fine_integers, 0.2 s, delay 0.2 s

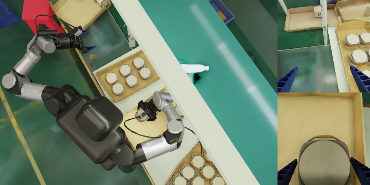R 233 -127 72, -59 7 -81, 12 99 0, 102. L 343 429 338, 77 -29 -57, -36 -93 -2, 103. Camera 160 -156 1404, 13 12 -98, 68 -73 0
23264,-12695,7190,-1564,-25044,-507,10196,34323,42854,33781,26028,-5060,13729,10340

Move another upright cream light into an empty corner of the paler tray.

23333,-12698,7185,-1556,-25068,-537,4773,34323,42854,33781,26028,-5060,13729,10340
